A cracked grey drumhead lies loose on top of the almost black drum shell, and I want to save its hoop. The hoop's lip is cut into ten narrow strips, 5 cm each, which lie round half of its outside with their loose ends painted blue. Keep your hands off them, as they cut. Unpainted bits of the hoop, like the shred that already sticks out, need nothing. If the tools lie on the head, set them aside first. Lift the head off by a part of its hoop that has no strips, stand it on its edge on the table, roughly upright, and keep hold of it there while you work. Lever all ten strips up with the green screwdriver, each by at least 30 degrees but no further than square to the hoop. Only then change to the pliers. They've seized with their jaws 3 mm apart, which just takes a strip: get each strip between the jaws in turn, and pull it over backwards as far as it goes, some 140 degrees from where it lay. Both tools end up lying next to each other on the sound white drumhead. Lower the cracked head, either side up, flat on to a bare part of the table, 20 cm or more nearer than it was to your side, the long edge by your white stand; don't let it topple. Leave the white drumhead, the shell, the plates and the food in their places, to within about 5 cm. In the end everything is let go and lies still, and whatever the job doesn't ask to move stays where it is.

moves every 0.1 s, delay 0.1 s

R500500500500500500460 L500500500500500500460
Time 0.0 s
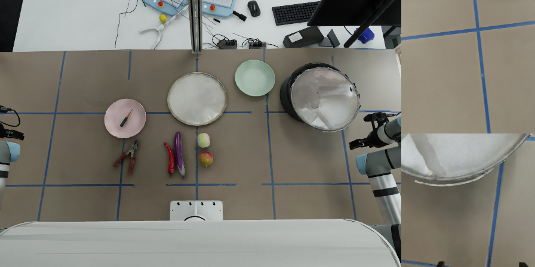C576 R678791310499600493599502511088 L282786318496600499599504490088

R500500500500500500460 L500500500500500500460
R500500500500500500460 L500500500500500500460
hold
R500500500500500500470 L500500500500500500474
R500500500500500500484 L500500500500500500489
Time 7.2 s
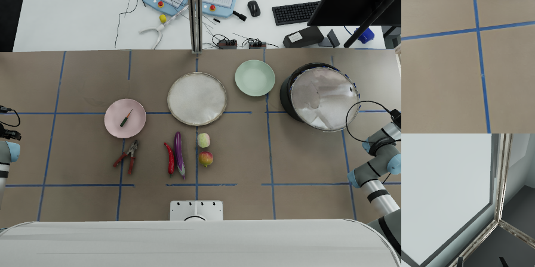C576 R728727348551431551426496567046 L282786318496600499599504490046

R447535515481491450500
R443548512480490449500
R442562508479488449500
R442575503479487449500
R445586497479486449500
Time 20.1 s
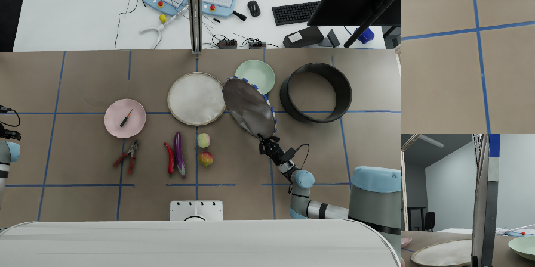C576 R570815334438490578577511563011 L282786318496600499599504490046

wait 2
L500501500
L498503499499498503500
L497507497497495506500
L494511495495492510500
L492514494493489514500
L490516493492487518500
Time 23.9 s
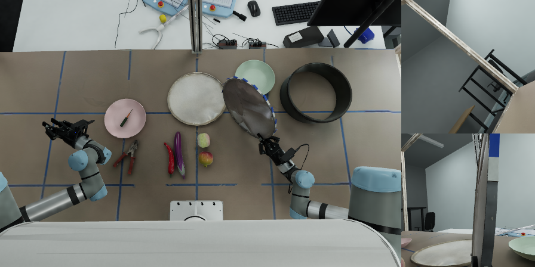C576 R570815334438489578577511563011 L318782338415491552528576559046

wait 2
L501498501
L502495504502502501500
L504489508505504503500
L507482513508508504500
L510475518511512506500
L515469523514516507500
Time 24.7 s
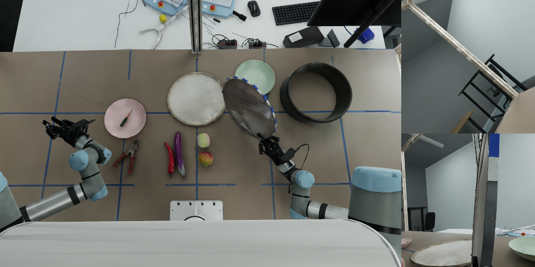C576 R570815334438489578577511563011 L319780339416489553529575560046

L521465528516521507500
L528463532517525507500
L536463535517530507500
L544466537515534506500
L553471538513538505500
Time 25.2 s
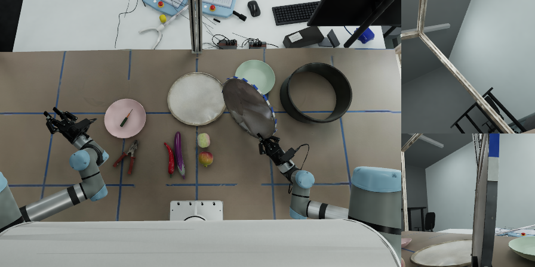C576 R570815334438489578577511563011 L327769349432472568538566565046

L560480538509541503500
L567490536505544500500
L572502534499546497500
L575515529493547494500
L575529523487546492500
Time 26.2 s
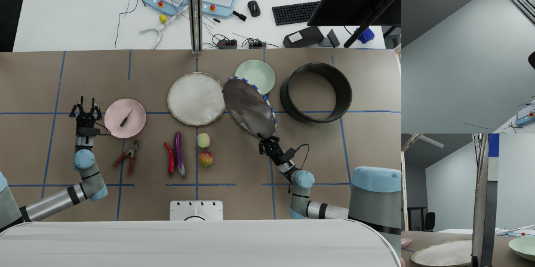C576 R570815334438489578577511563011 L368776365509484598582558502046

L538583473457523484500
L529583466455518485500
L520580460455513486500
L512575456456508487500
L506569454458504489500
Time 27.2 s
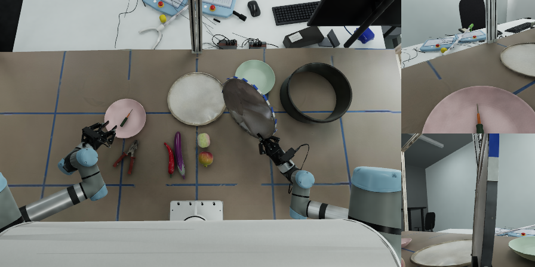C576 R570815334438489578577511563011 L382817344539552576586508450046

L496515484489498498500
L497509491493499499500
L497505495497499500500
L497503498
L497501499
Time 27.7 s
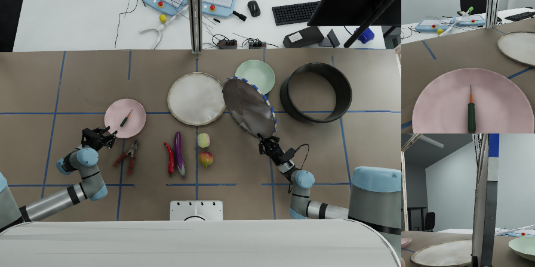C576 R570815334438489578577511563011 L382822339539559570587500451046

L497501500
L498501500
L498501500
L498501500
hold
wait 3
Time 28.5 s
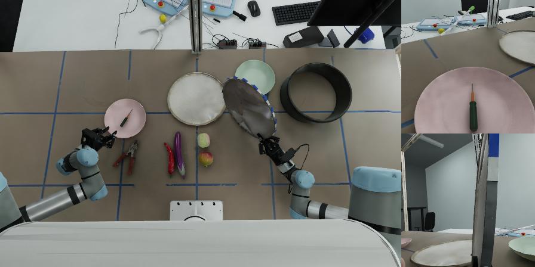C576 R570815334438489578577511563011 L381822339539560570587501452046

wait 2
L504505505
L511517518
L520532536
L529543552
L534546559
L531539553
L523526539
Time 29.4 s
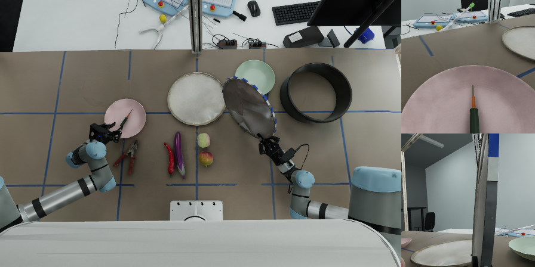C576 R570815334438489578577511563011 L386831347539560570587501451046

L515515525
L508507514
L504503507
L502501504
L501500502
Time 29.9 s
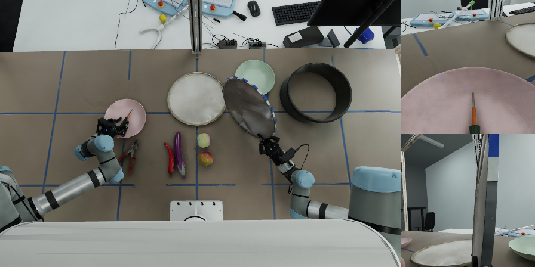C576 R570815334438489578577511563011 L391837357539560570587501451046

L501499502
hold
hold
hold
hold
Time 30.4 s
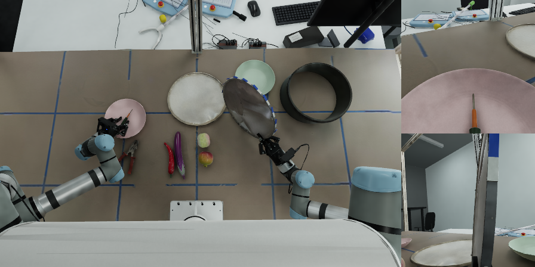C576 R570815334438489578577511563011 L391837357539560570587500451046

hold
L500500499499500500460
L500500499499500500460
L500500499499500500460
hold
L500500500500500500471
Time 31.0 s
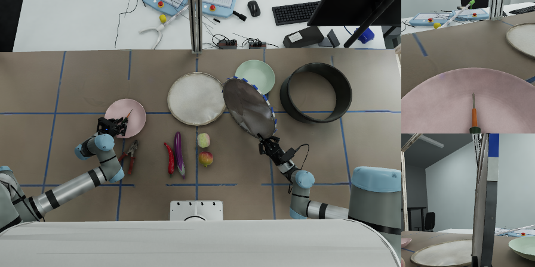C576 R570815334438489578577511563011 L391837357539560570587500451023

L500500500500500500485
L500494500500500500485
L500488500500500500485
L500482500
L499479500
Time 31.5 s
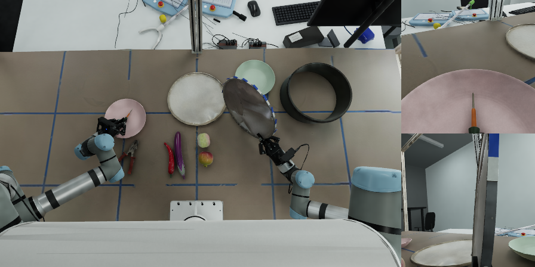C576 R570815334438489578577511563011 L392836357539560570587500451016

L499477500
L499477500
L499483500
L499488500
L499494500
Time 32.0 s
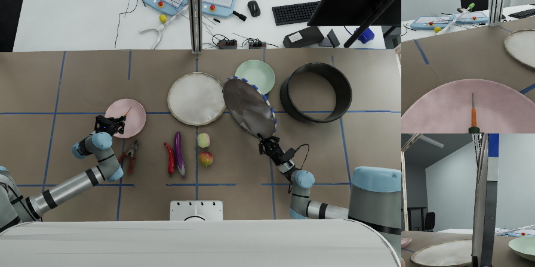C576 R570815334438489578577511563011 L392830357539560570587500451016

L499497500
hold
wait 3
L525492506501502497490
L573476514501507491490
L598466518501510488490
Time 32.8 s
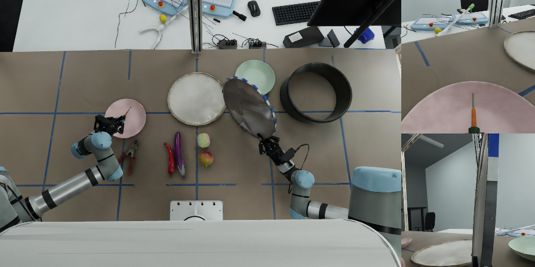C576 R570815334438489578577511563011 L393828358539560570587500451016

L587469516501509490490
L563477511500506493490
L536486506500504496490
L519493503
L509496501
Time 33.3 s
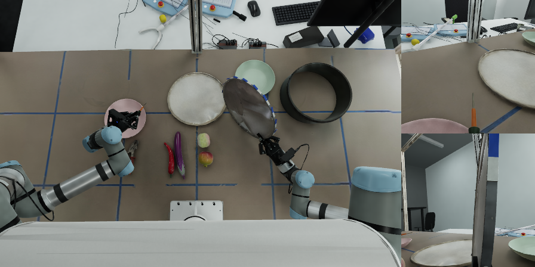C576 R570815334438489578577511563011 L414821362549556567583493445016

L505498501
L503499500
hold
hold
hold
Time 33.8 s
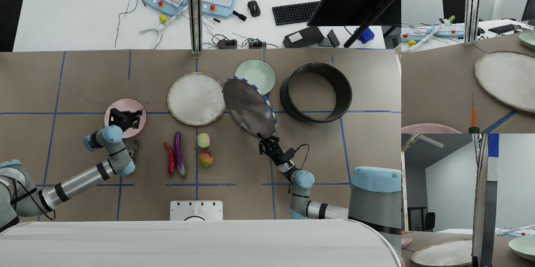C576 R570815334438489578577511563011 L416820362551555566582492444016

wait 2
L504503501
L520507506498502501490
L545513512496504501490
L575518518494507502490
L605518524491509503490
L630513526490511503490
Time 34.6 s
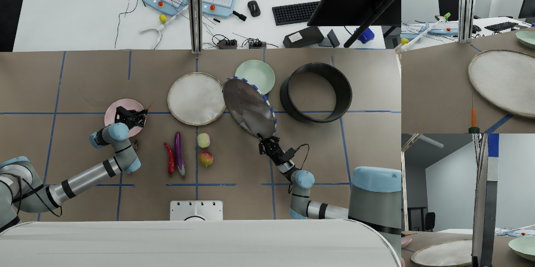C576 R570815334438489578577511563011 L426822364552557563581491442016

L607507520491509503490
L620498518491510503490
L628487514490511503490
L603487510492509502490
L613477507491510502490
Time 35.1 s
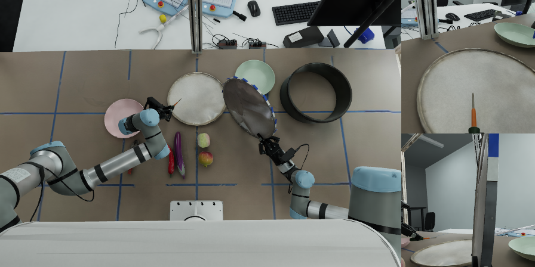C576 R570815334438489578577511563011 L461824371556564552575487435016

L613468503491510502490
L614461499491510502490
L604459497492509502490
L581464496493507502490
L553474496496505501490
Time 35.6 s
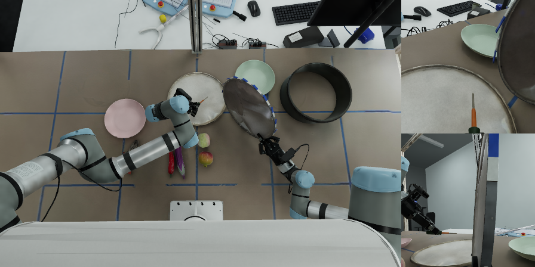C576 R570815334438489578577511563011 L495816372560570540568482429016

L531484498497503501490
L515491499
L507495500
L503497501
L501498501
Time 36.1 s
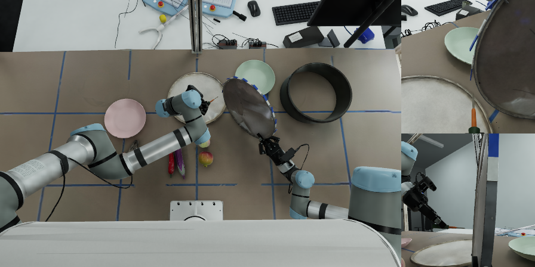C576 R570815334438489578577511563011 L505811371561571535565481427016

hold
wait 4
L503502503
L510504508
L513504510
L512503509
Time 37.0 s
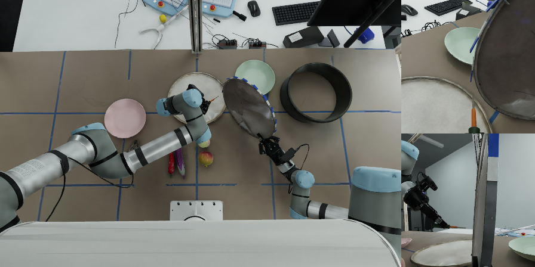C576 R570815334438489578577511563011 L505811371560572535566481427016

L509502506
L505501503
L503500501
hold
hold
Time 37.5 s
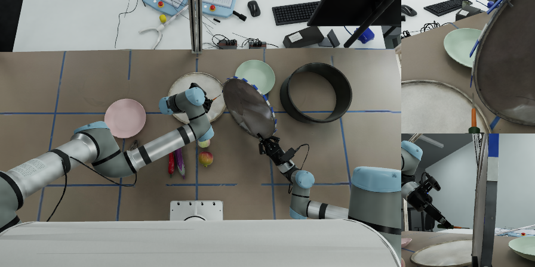C576 R570815334438489578577511563011 L508811374560572535566481427016

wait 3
L502501502
L504501504499500501490
L509503508
L512503511
L515504513
L515504513
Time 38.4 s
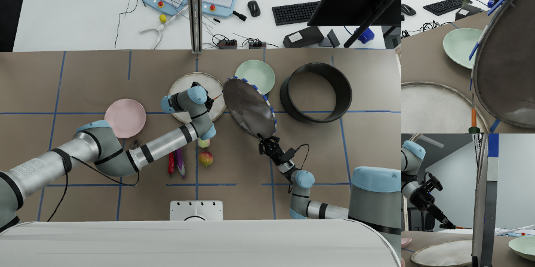C576 R570815334438489578577511563011 L510812375560572535566480427016

L511497511
L507491509
L500490511
L494491514
L492495513
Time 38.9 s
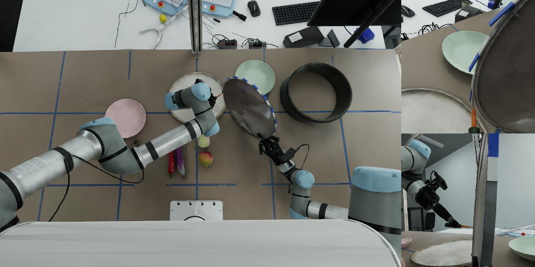C576 R570815334438489578577511563011 L513811378560572534566480427016

L490494515
L489493516
L488491518
L488491518
L490488517
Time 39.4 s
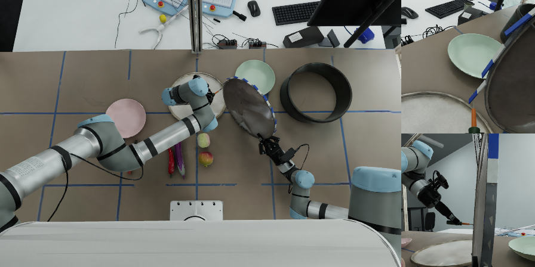C576 R570815334438489578577511563011 L511809382560572534566480427016

L492485515
L494482514
L495483511
L495488503
L495494495
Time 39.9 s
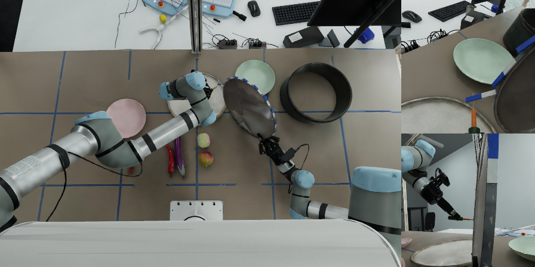C576 R570815334438489578577511563011 L508805387560572534566480427016

L494496489
L490499486
L489500484
L490500483
L491501486
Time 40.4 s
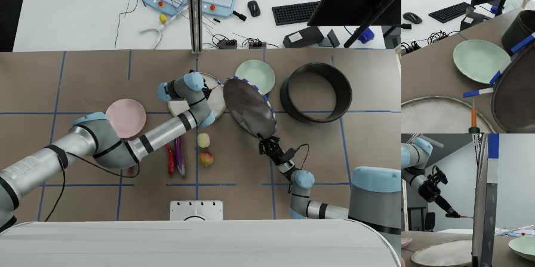C576 R570815334438489578577511563011 L507803384560572535566481427016

L496497488503501503490
L501493489506501505490
L504490490508502507490
L507487490509502508490
L509485490510503509490
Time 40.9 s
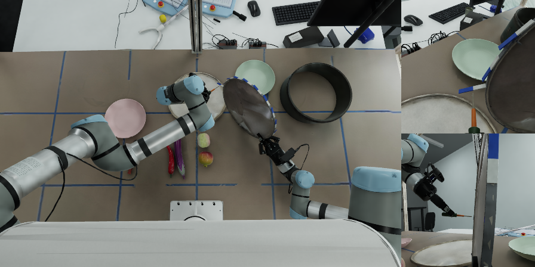C576 R570815334438489578577511563011 L506801381558573537566486426016

L511483490510503508490
L509487492507502506490
L506492494505502504490
L504496496503501502490
L503498497
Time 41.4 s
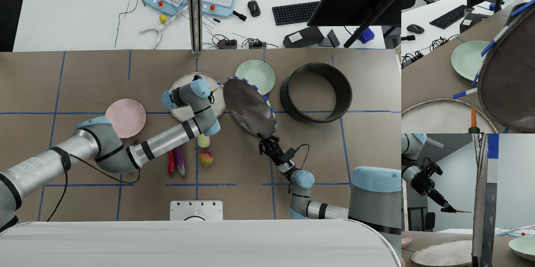C576 R570815334438489578577511563011 L508797379553573542565496424016

L502499498
L502500498
hold
hold
hold
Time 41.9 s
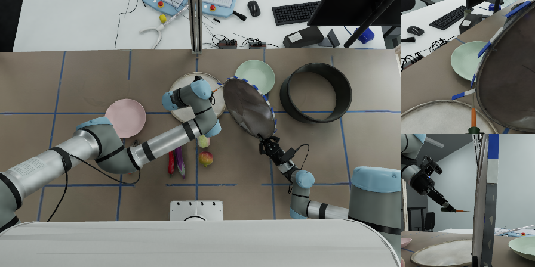C576 R570815334438489578577511563011 L508796379553573543564498423016

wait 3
L501500503
L503500504501501500490
L507501508
L510502511
L513503514
L513503514
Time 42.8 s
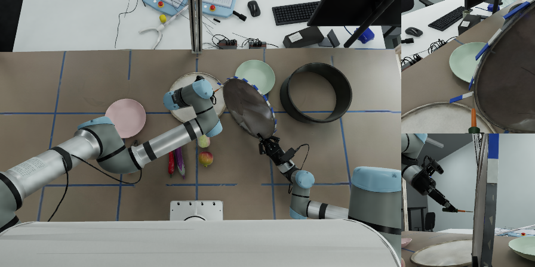C576 R570815334438489578577511563011 L511797379554573543563498423015

L511497511
L509490508
L502488510
L496488513
L493491513
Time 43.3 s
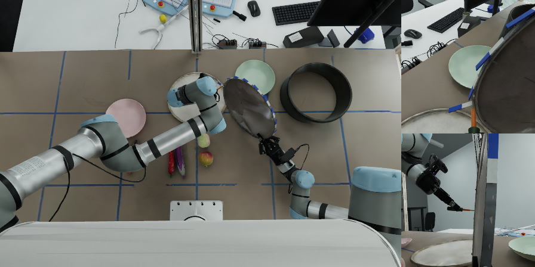C576 R570815334438489578577511563011 L514796382554573543563499423015

L490491516
L489490517
L488488519
L490490515
L491487514
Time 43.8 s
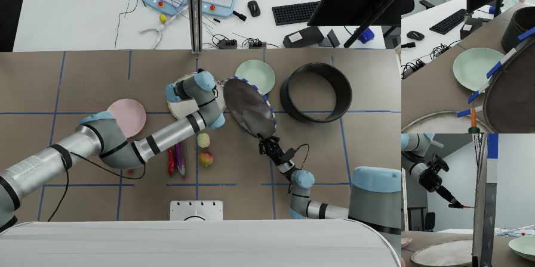C576 R570815334438489578577511563011 L512793386554573542563499423015

L492485513
L493482513
L495479512
L497477511
L498481509
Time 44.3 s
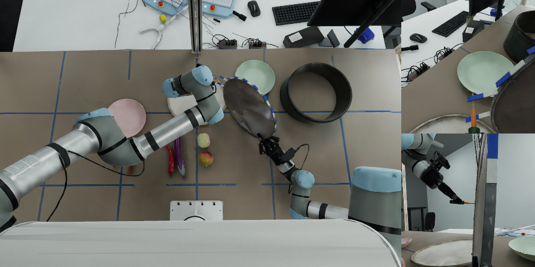C576 R570815334438489578577511563011 L510789389554573542563499423015

L496489501
L494497495
L493500489
L490502485
L491503482
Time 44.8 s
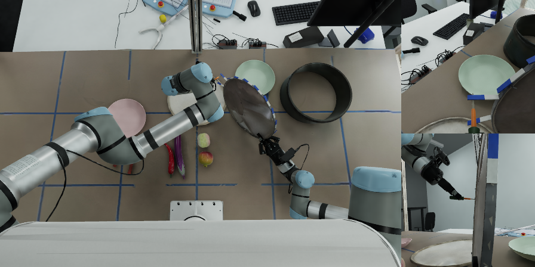C576 R570815334438489578577511563011 L510785390554573543563499423015

L491502482
L492501484
L497498485503501502490
L502496486506501504490
L505494487508502506490
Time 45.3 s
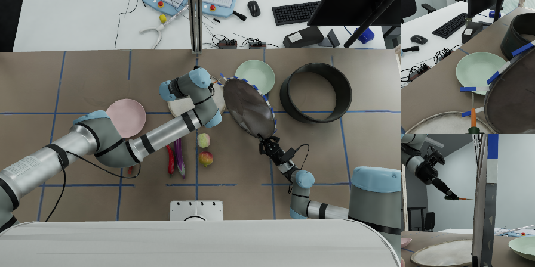C576 R570815334438489578577511563011 L508785385554573543563499423015

L508492487509502508490
L509491486510502509490
L511490487510503508490
L509491490508502506490
L506494493505501504490
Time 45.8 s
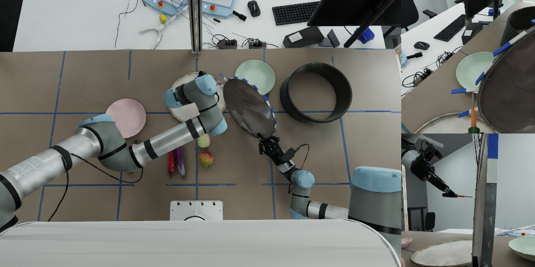C576 R570815334438489578577511563011 L511782380549572549561511422015

L503497496503501502490
L501498498
hold
hold
hold
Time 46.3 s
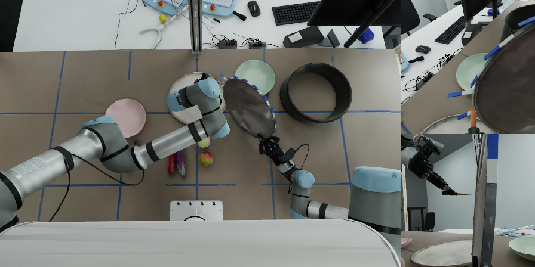C576 R570815334438489578577511563011 L512781379548572551560516421015

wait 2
L499502501
L500503502
L502503504500501499490
L507504508
L512504511
L515503514
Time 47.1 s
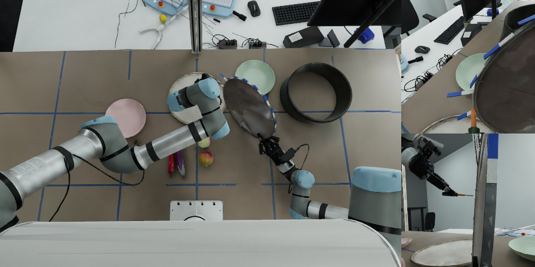C576 R570815334438489578577511563011 L512782379548571550559516421015

L516500514
L515494509
L513489504
L507485506
L502483509
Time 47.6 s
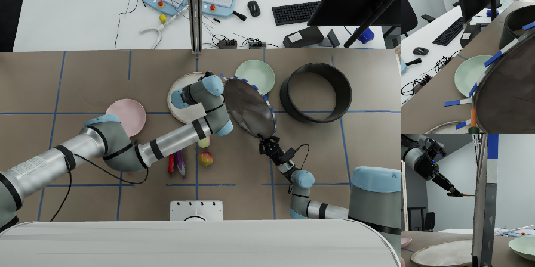C576 R570815334438489578577511563011 L516783382549571550559515421015

L498485511
L496483513
L495481514
L495479515
L496483512
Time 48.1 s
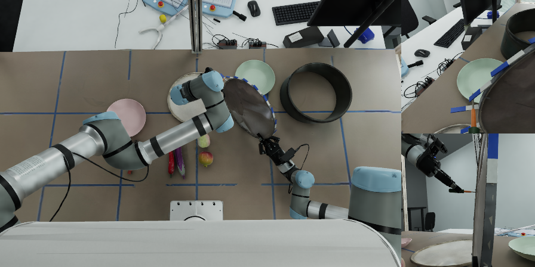C576 R570815334438489578577511563011 L516778385549571550559515421015

L498481510
L499479509
L501477508
L503475506
L505474504
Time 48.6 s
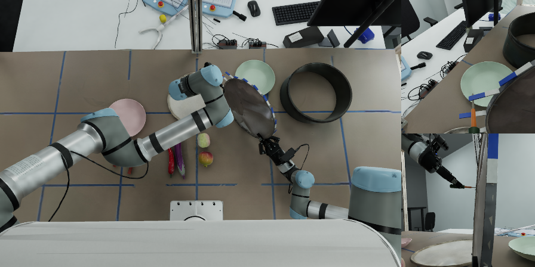C576 R570815334438489578577511563011 L515773387549571550559515421015

L505478502
L501487498
L497495493
L495498489
L492502486
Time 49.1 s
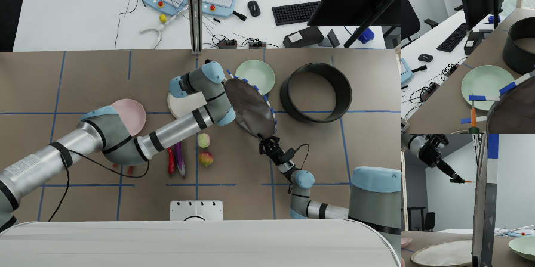C576 R570815334438489578577511563011 L515769387549571550559515421015

L492503483
L493503483
L494502484
L497500486502500501490
L501499488503500502490
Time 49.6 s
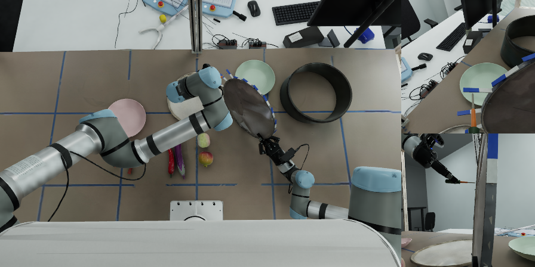C576 R570815334438489578577511563011 L513769383549571550559516421015

L503498490504501503490
L505498491505501503490
L506498492505501503490
L506498492505501503490
L505498494504501503490
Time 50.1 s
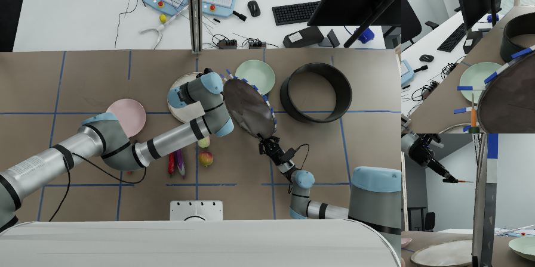C576 R570815334438489578577511563011 L514769380548570553558520421015

L505498494503501503490
L505497495503501503490
L506496495503501502490
L506496495503501502490
L506496496503501501490
